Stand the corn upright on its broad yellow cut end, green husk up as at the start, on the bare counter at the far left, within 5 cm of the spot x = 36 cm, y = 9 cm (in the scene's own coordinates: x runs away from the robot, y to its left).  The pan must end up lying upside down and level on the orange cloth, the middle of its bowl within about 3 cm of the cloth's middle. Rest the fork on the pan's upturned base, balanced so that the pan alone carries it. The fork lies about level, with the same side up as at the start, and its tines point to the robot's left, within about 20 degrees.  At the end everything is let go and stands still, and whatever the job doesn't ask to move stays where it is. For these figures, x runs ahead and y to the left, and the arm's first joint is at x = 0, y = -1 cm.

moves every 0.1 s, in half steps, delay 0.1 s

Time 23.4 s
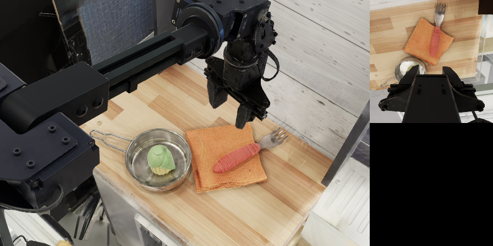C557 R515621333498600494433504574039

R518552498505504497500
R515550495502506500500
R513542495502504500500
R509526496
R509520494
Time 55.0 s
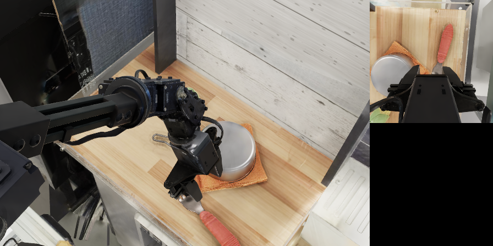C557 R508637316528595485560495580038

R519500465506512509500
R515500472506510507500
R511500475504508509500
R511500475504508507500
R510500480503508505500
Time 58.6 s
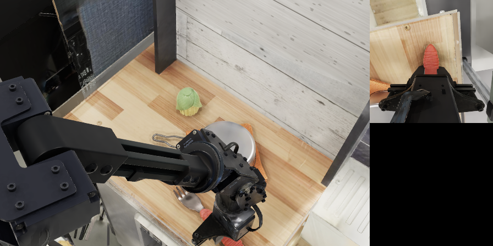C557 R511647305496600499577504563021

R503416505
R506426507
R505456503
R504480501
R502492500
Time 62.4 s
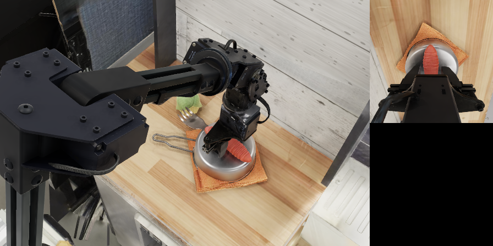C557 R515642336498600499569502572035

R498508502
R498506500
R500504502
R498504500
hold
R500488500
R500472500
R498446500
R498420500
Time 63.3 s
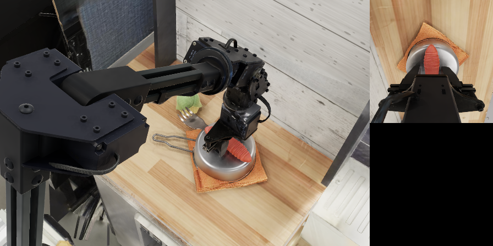C557 R515641336496600497569505572035

R502418502
R502428502
R502456500
R500478498
R499488496
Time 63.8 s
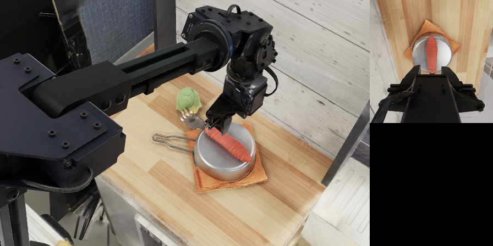C557 R515629337497600499569503572035

R499488496
R499488496
R499488496
R502490498
R502494500
hold
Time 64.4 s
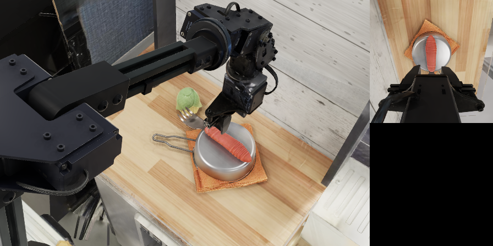C557 R515627336497600499569503573035

hold
hold
hold
hold
hold
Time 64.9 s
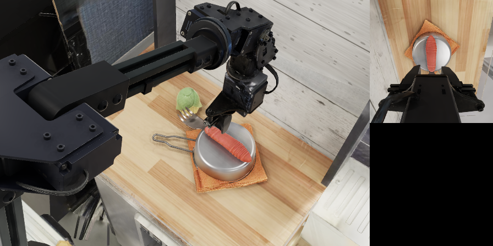C557 R515627336497600499569503573035

hold
hold
hold
hold
hold
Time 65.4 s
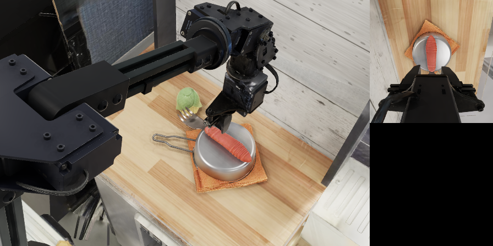C557 R515627336497600499569503572035

hold
hold
hold
hold
hold
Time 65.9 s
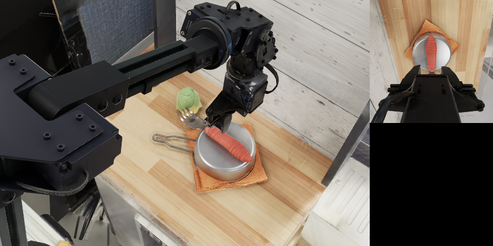C557 R515627336497600499569503572035

done
